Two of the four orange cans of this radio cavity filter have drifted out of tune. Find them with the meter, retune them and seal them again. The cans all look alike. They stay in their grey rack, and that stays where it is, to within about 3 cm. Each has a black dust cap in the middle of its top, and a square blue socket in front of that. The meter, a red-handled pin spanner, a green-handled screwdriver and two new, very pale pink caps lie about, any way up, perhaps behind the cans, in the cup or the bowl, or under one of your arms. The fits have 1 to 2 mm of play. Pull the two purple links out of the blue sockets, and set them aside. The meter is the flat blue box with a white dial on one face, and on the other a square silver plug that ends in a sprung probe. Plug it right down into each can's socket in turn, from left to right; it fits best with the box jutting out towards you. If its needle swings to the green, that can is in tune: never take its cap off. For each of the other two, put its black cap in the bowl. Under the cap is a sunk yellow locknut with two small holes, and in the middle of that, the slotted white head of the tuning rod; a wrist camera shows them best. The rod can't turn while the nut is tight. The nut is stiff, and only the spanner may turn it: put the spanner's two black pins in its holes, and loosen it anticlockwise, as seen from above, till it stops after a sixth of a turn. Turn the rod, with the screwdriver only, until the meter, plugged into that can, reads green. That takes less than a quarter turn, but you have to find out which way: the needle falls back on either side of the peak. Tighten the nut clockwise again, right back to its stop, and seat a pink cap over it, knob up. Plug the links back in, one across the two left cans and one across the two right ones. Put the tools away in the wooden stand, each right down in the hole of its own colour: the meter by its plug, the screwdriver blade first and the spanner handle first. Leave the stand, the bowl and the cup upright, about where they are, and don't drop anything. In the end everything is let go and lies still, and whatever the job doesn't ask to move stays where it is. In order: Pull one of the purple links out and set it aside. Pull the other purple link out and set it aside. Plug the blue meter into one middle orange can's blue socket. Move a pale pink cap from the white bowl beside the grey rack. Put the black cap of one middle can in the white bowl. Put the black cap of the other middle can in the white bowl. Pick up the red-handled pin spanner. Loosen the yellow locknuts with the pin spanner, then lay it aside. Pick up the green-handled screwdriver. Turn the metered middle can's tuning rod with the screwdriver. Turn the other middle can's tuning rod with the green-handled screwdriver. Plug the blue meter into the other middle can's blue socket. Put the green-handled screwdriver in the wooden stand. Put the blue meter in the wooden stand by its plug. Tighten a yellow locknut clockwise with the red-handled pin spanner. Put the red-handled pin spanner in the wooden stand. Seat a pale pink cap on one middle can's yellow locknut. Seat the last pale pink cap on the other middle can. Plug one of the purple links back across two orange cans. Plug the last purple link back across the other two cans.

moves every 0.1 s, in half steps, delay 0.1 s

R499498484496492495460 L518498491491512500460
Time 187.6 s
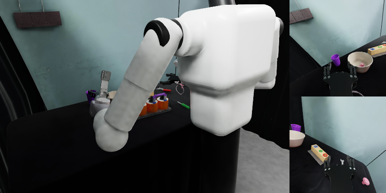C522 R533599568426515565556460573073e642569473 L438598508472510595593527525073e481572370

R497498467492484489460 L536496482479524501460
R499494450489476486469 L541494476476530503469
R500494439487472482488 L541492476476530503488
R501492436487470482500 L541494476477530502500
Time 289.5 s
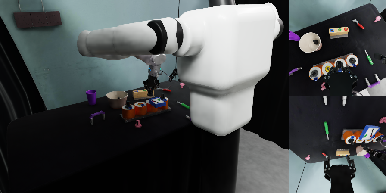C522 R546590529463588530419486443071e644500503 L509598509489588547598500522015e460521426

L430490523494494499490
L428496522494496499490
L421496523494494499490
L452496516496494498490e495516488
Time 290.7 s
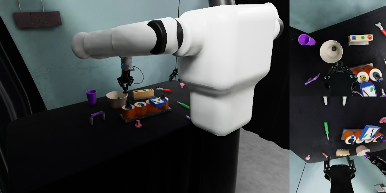C522 R546590529463588530419486443071e644500503 L473599520489594533596501530015e458522424

L461518511496496498490
L452530516493498496490
L445532515492496498490
L470544510e520522519
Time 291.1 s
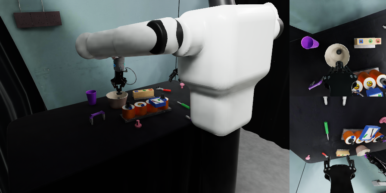C522 R546590529463588530419486443071e644500503 L464603524490595530595500531015e461524427

L488552505
L497554501
L497532501
L498528499
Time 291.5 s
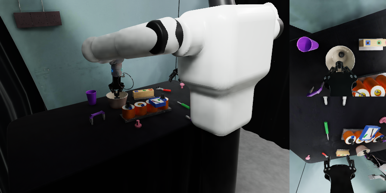C522 R546590529463588530419486443071e644500503 L461611525490595529595500532015e464527430

L500528500
L499528497
L498524499
L498520499
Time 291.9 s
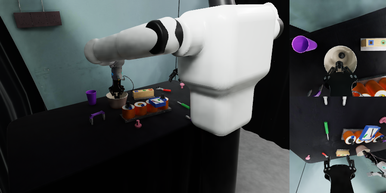C522 R546590529463588530419486443071e644500503 L461615526490595529595500532015e465529431

L499518497
L499518497
L499518497
L499516497
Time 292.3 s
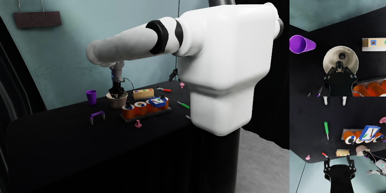C522 R546590529463588530419486443071e644500503 L461618526490595529595500532015e466530432

L499510497
L499506497
L501504498
L501504498
L499504497
hold
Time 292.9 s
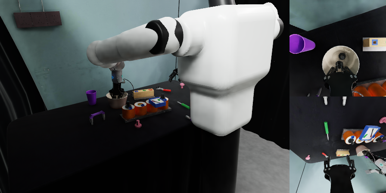C522 R546590529463588530419486443071e644500503 L461620526490595528595500532015e467531432

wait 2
L500500500500498500514
L500500500500498500512
L500500500500500500509
hold
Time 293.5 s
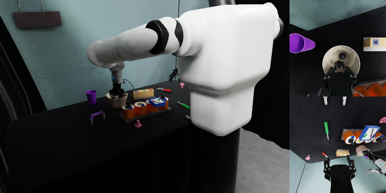C522 R546590529463588530419486443071e644500503 L460620526490595528595501532024e467531432

hold
hold
hold
R503514526501496498460 L500482500
R507528553504494497460 L500464500
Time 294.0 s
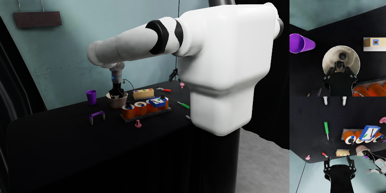C522 R546591529463588530420486442065e643500503 L461620525490596528595500533024e467531432

R509526549505496496472 L499464502
R507528544503496495491 L500456496
R504532554502492496500 L502444487
R510538564503494495500 L499432488
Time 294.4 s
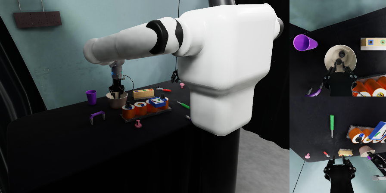C522 R547596540463588530422489438032e641501505 L461612524490596527594500533024e464528430

R509526545 L499452493
R506526541502496496500 L497464476505502498500
R504532554504492497500e481520511 L493468456506504496500
R509538565505492496500e477524511 L484464447506502496500
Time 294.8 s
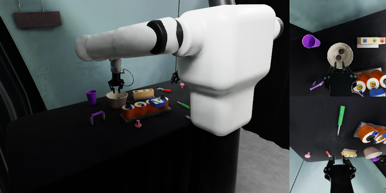C522 R548601550464588531424492435032e637503507 L461603520492595529595499532024e459524424

R506526541 L491472464506502496500
R504524540502496496500 L491476460506502496500
R502530553502492496500 L491474446507502495500
R508536564505494496500 L487472437508502493500
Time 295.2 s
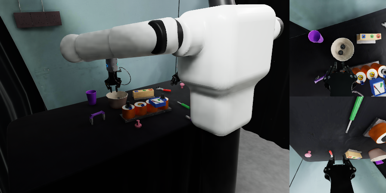C522 R549607561464588531428495431032e633506508 L459598511495594533595495530024e452523412

R507526544503496495500 L492480458507502495500
R502528535502496496500 L490480461506502496500
R499530538504496497500 L493478456506504496500
R502532537502496496500 L490480454506502496500
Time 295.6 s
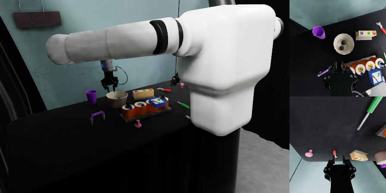C522 R550613571465588532430498429032e626509510 L457594501499593538595489528024e447521399

R499526529 L494484463505502496500
R499522524501498498500 L495488470
R499516515 L497492480503502499500
R495514509 L498492486
